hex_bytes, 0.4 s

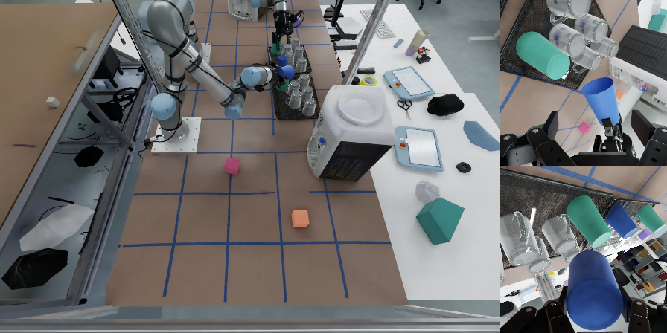R 160 785 1002, 56 47 68, -48 -48 74, 61. L 176 750 1178, 12 61 -78, 55 -70 -46, 87. Camera 1004, -2 88 48, 100 2 0

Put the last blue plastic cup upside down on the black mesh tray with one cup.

7F16D97E09A1A83808C1A7BE75A70E80080080000C
